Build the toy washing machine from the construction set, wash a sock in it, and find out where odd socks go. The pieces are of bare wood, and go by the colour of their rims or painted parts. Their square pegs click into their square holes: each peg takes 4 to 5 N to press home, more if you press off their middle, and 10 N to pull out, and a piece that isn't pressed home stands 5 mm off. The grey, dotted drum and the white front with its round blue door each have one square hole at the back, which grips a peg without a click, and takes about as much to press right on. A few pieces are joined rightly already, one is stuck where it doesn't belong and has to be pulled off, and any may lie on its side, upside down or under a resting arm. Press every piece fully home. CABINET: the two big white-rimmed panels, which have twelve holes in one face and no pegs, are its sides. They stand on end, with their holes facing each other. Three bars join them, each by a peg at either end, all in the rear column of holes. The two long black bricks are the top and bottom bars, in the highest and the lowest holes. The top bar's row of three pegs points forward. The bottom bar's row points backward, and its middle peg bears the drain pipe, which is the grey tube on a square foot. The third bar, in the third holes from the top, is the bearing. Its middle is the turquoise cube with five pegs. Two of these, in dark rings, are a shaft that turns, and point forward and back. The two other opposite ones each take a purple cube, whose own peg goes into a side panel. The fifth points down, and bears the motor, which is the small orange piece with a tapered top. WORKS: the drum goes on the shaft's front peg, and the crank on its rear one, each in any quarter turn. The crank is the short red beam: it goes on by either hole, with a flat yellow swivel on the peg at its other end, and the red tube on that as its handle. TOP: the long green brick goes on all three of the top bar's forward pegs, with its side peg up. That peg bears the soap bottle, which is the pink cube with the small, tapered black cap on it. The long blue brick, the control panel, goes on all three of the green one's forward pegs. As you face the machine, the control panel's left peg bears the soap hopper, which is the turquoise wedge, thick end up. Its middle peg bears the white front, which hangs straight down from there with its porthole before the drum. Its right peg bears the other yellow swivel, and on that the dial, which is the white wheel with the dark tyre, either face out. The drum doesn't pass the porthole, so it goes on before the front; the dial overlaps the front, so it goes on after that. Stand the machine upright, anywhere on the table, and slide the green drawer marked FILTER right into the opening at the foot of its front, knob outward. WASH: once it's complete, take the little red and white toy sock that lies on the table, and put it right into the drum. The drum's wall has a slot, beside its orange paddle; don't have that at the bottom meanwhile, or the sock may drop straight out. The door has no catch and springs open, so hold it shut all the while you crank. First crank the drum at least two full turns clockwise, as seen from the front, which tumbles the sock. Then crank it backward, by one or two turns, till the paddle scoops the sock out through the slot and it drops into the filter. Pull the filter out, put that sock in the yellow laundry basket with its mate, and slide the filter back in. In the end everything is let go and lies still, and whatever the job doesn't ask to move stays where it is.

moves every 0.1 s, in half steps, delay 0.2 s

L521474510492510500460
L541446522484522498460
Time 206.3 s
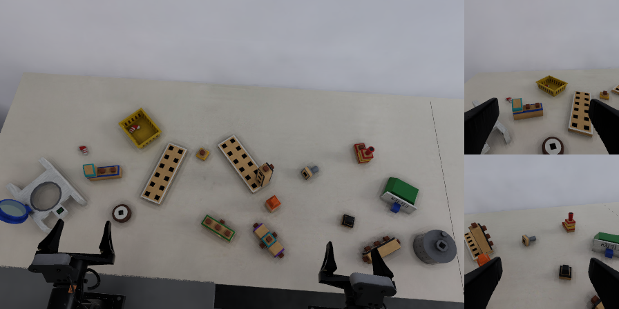C568 R568699274509529595599507488100 L414691286502516599600508497100

L577422545473536501470
L602414565465544501490
L623432581462546504500
L633450585460544505500
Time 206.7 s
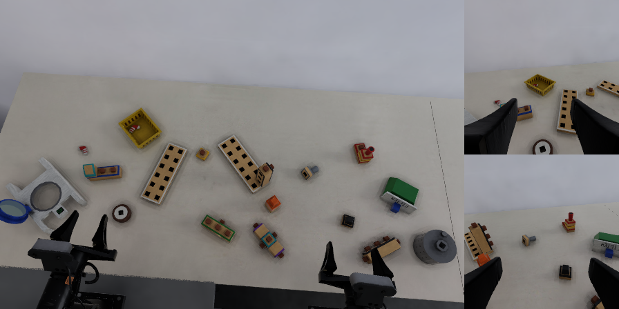C568 R568699274509529595599507488100 L421683291514527595598508483058

L642478583463540508500
L647494577465536509500
L652514567470532509500
L652526559472530511500
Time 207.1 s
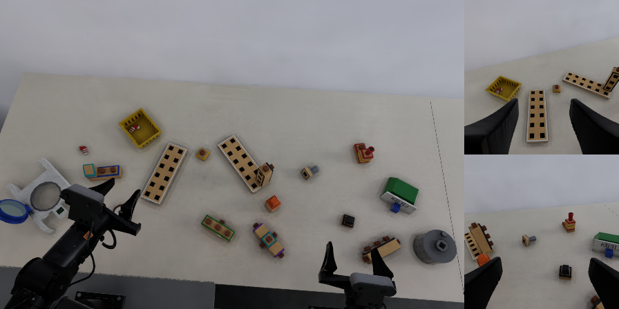C568 R568699274509529595599507488100 L443676304535548581590505457057

L651542546473528512500
L652550536476528512500
L651560521479528512500
L648570512479526512500
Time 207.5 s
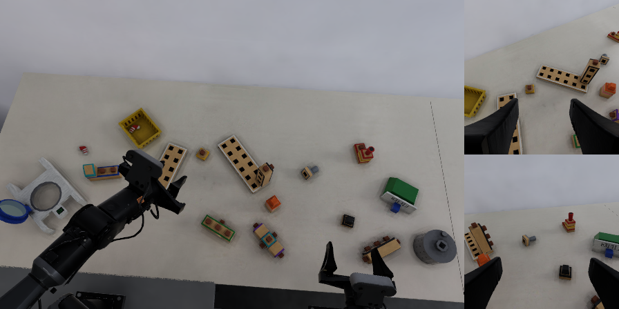C568 R568699274509529595599507488100 L468681314544564564581503441057

L644578499480524514500
L642584491480524514500
L636592479483522514500
L631596471483522514500
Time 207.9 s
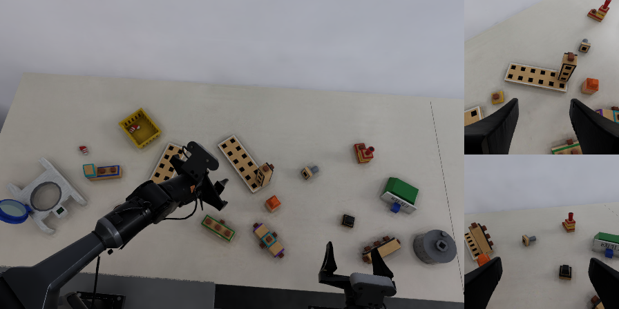C568 R568699274509529595599507488100 L492694316546574548570503429057

L621598461486520514500
L611598456486518514500
L593586458489516511500
L576576460491514511500
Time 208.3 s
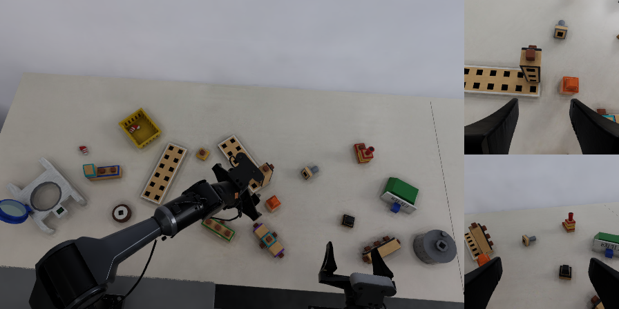C568 R568699274509529595599507488100 L513711311545582535560501420057

L546546475494508506500
L524518488
L510502496
L506496500
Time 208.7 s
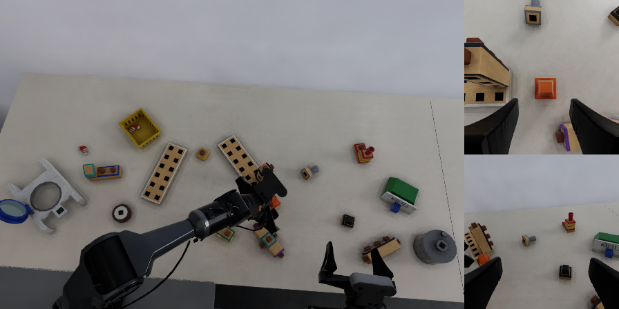C568 R568699274509529595599507488100 L523723305542586528554501416057

L506496500
L506498500
L506498500
L506496500
L506496500
L506498500
L506498500
L506498500
L506498500
L506498500
L504498499
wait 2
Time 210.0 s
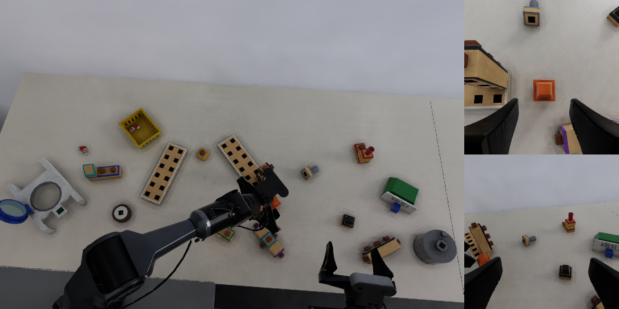C568 R568699274509529595599507488100 L524722305542586528554501416057

hold
L511516503
L518530507500498500500
L518534507
L517530509
L517520512
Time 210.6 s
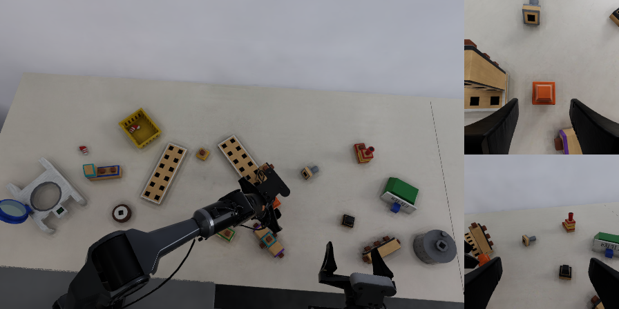C568 R568699274509529595599507488100 L525726306541587527555500416057

L517512512
L514510512
L514508512
L513508513503500497500
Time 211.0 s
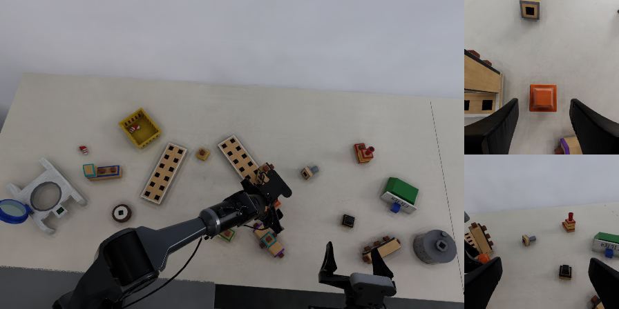C568 R568699274509529595599507488100 L527730307541587527555500416057

L511508511
L510508513
L508506511
L507502510
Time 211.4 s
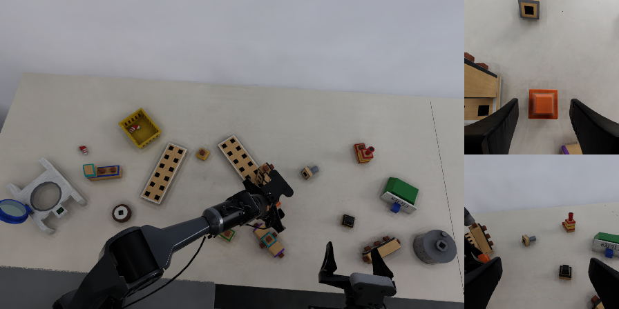C568 R568699274509529595599507488100 L528732307541587527555500416057

L506498509
L506496509
L504496510
L503496509
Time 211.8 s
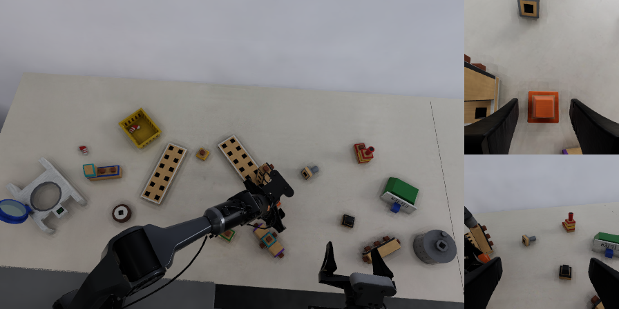C568 R568699274509529595599507488100 L529733308541587527555500416057

L504496507
L504496507
L503496509
L503496509
L503496509
L504496507
L504496507
L503496506
L503496506
L501498504
L500498506
L500498506
L500498506
L501498504
L501498504
L501498504
L501498504
L501498504
L500498503
L500498503
L500498503501498499460
L500498503501498499460
L500498503501500499460
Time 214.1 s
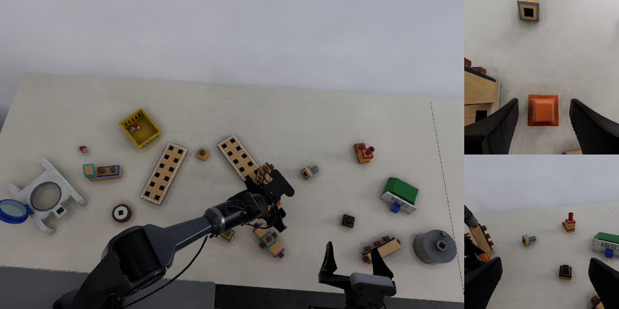C568 R568699274509529595599507488100 L529733308542587527555500416049

L500500503501500499470
L500500503501500499470
L499500501501500499470
hold
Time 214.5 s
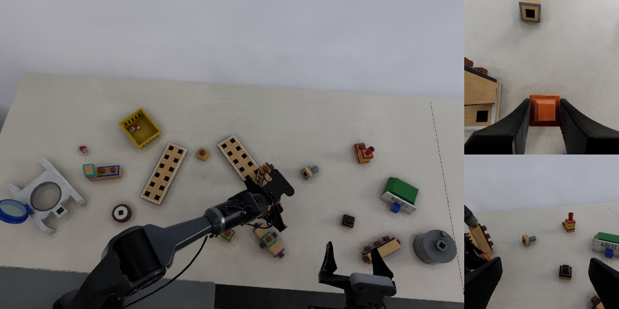C568 R568699274509529595599507488100 L529733309542586528555500417031

hold
R500500500500500500460 L501468501
R500500500500500500460 L504436501501500496490
R496482513500492486470 L515400504506500486490
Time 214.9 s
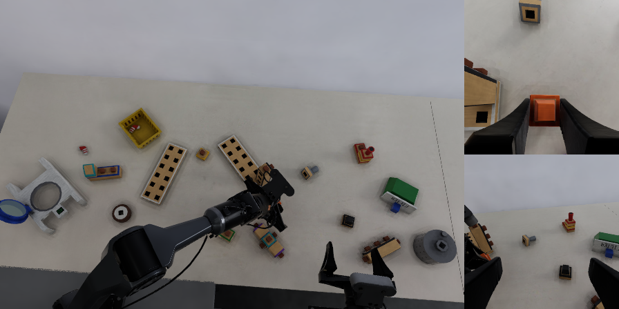C568 R568699274509529595599507488093 L529733309542586528555500417031

R493466524502484470489 L528374506510500476490
R478452541502470451500 L535356510515498469490
R465440553504460438500 L538350510515498466490
R444444560505452434500 L538334508516498462490
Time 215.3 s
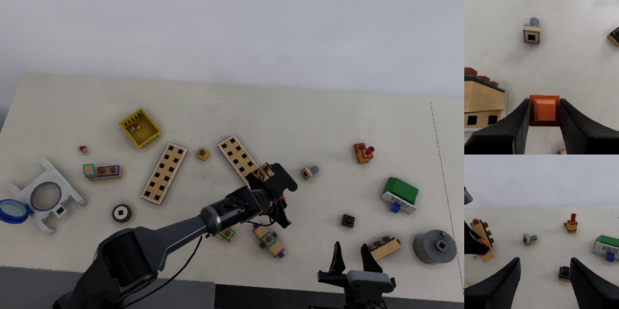C568 R567698276506530595600500493056 L532720310547583531556499417031

R428450561507446435500 L537324506518498458490
R410462557508440439500 L531314500518498455490
R396470551509436444500 L524310496518498455490
R383484541511432448500 L513310490518498455490
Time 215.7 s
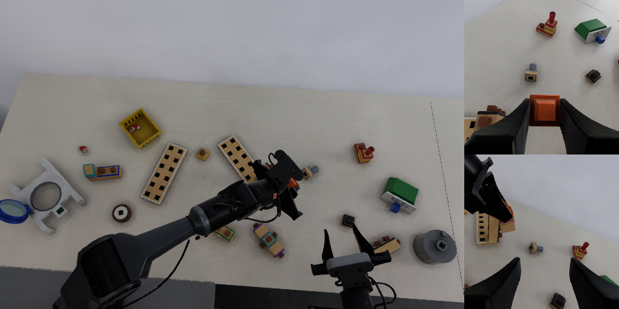C568 R558692284491531595592466520056 L537697312561569539556497418031

R376492531509430452500 L506310486516500456490
R370504515509426458500 L496310482516500456490
R364512504508424462500 L490310479516500456490
R360526485502422467500 L481312471516500456490
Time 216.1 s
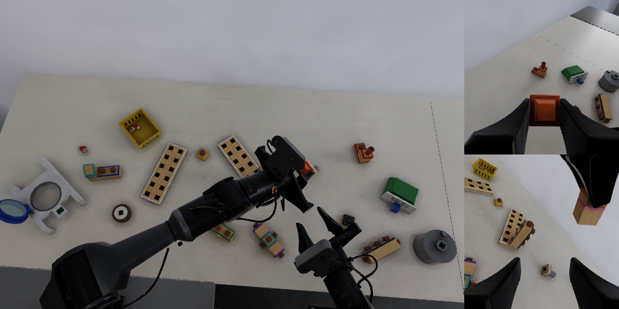C568 R540691290466534588565441548056 L539669312573551545556492418031

R359534470502420470500 L474312467516502456490
R372540457499424476500 L462316461519502456490
R383542449499428479500 L454318458519502456490
R403538446499436482500 L441330451520504461490
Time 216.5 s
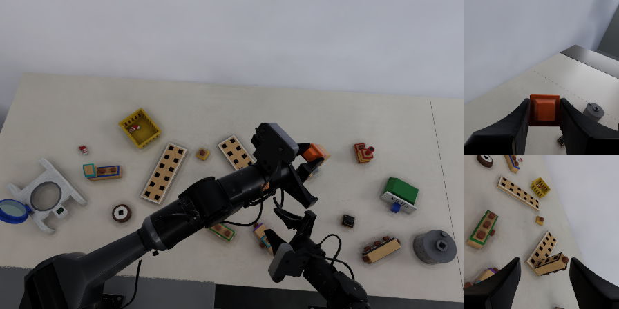C568 R519696287440543567527432568056 L537642309582530549554487417031

R417536446499444484500 L429340447522504465490
R450522465497464491500 L406400435531504483490
R473508484500482497500 L391460428541504499490
R487500496500492500500 L389534429545504518490
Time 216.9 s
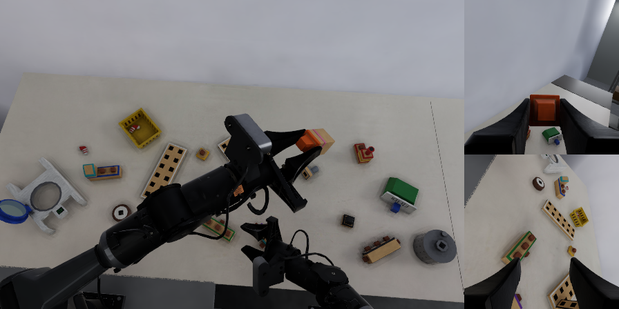C568 R504704279426552543495432574056 L528616302586508550550486415031

R493498501 L396576433545502529490
R493498504 L409606443541502533490
R493498504 L417618449539504535490
R494496503 L430628457538506536490
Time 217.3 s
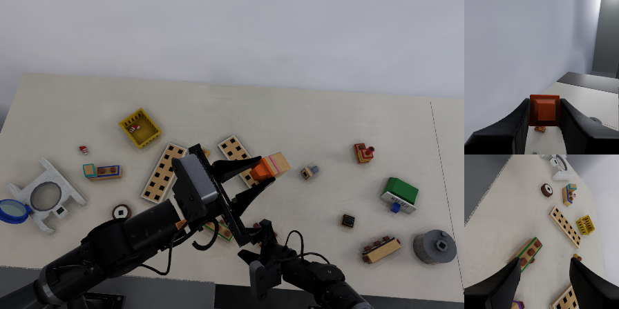C568 R502705277424553539491433573056 L510622291587506549548510413031

R494496503 L441632462536508537490
R494496503 L448636467533508537490
R494496503 L451638467533510537490
R496496504 L450638465532512536490
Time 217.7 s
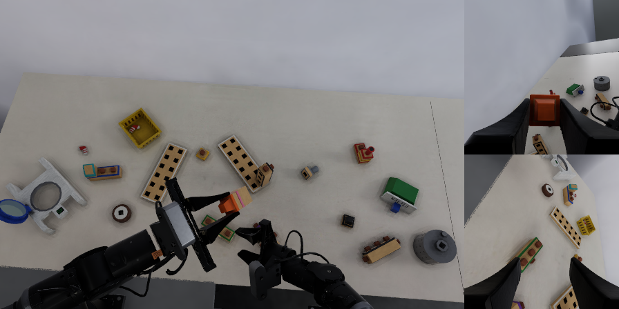C568 R502705277424553538490433573056 L498646284586517549541535416031

R496496504 L448638464532512536490
R494496503 L450640465529514536490
R494496503 L452640468528514534490
R494496503 L488636484522510526490
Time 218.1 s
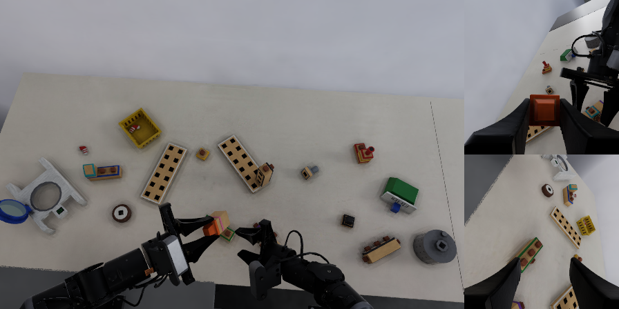C568 R502705277424553538490433573056 L488672279583530546524556420031

R496496504 L520630500517508517490
R494496503 L542612512511504506490
R494496503 L548596515506502497490
R494496503 L534552509504502496490
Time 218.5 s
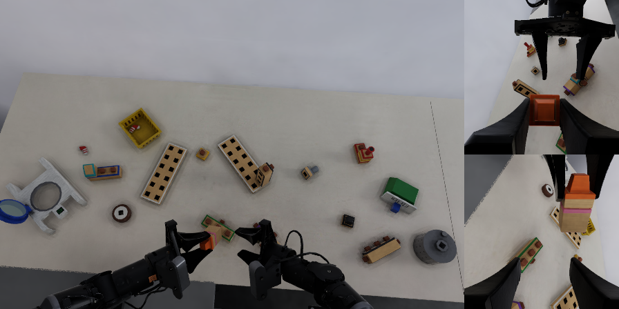C568 R502705277424553538490433573056 L486697276581539544508566426031

R496496504 L517518506503500494490
R496496504 L506500500
R494496503
R494496503
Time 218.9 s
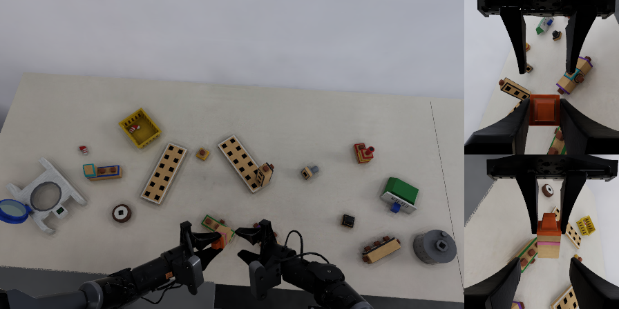C568 R502705277424553538490433573056 L491706277582538544507568427031

R494496503
R496496504
R496496504
R494496503
R494496503
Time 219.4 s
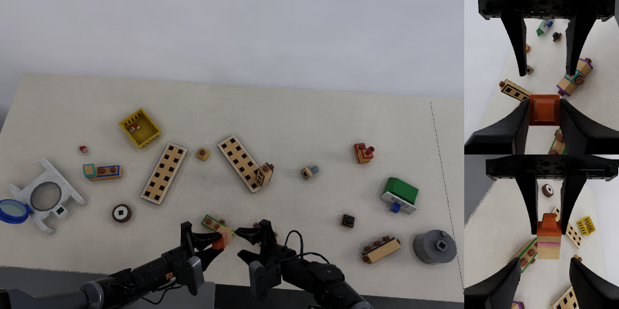C568 R502705277424553538490433573056 L492706277582537543508568427031

R494496503
R496496504
R496496504
R496496504
R494496503
R494496503
R494496503
R494496503
R496496504
R496496504
R496496504
R494496503
R494496503
R494496503
R496496504
R484498510
R474504517501498504500
R469508519
R471508519
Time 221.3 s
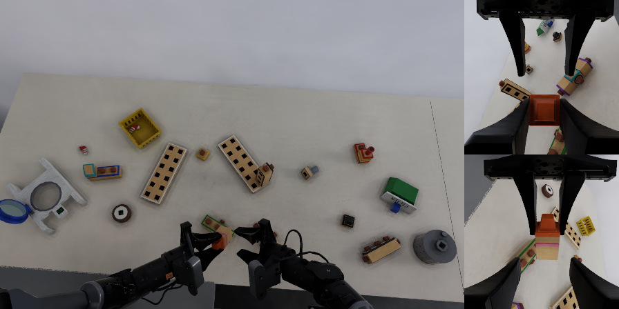C568 R501705277424553538490433573056 L492706277582538544508568427031

R477504514
R481504512
R481504510
R480506511
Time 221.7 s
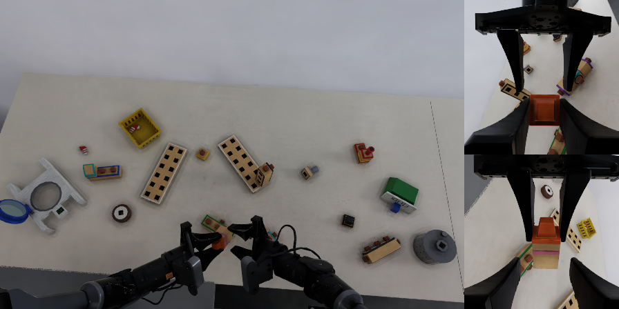C568 R498707279424552538490432573056 L492706277582538544508568427031

R481504510
R483502511
R484502510
R489500508
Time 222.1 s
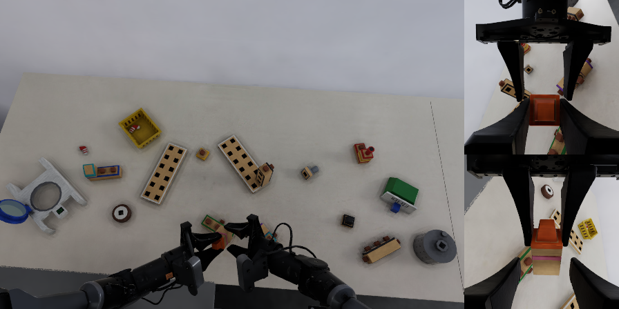C568 R495709280424552538490432573056 L492706277582538544508568427031

R491498506
R494496503500500503460
R494496503501500501460
R494498503501500501460
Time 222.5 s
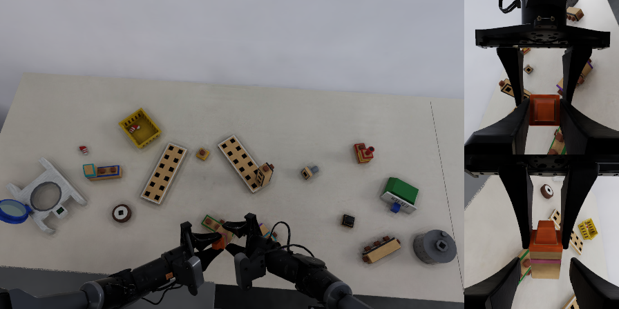C568 R494709281424552538490432573049 L492706277582538544508568427031

R494498503500500503470
R494498503500500503470
R497496503500500503470
R497496503
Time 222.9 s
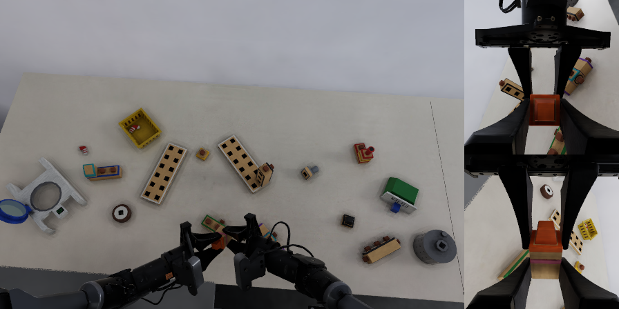C568 R494709281423552538490432573031 L491706277582537544508568427031

R497496503
R496496501
R496496501
R494496500
R494496500
R496496501
R497496503
R497496503
R496496501
R494496500
R494496500
R496496501
R497496503
R497496503
R496496501
R496496501
R496496501
R497496503
R496496501
R496496501
R496496501
R497496503
R497496503
R496496501
R506508506499504499490 L501494499501502499490
R517518509496506493490 L504490496503504497490
R522524512494508491490 L504486496504504496490
R528532512492510489490 L506480492504504493490
R534538515492514486490 L507476490504504493490
R541546516489516483490 L507474490506504492490
